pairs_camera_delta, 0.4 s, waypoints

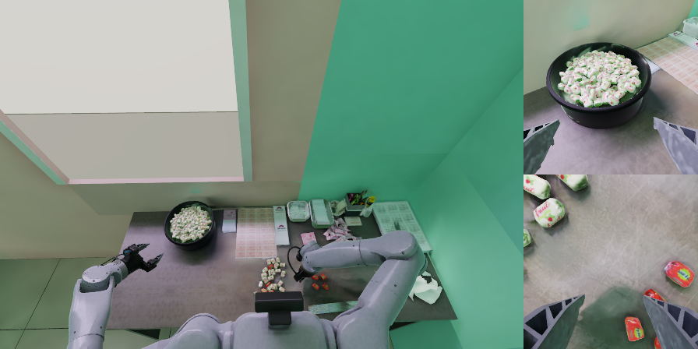R 201 472 1124, 0 63 78, 82 -44 36, 50. L -463 329 1043, 39 -19 90, 87 40 -30, 83. Camera 1220, 1 -63 -77

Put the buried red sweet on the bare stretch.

R: position x=-171 y=+20 z=-18 rotation rx=-0.1 ry=-5.4 rz=-6.2 grip=-1
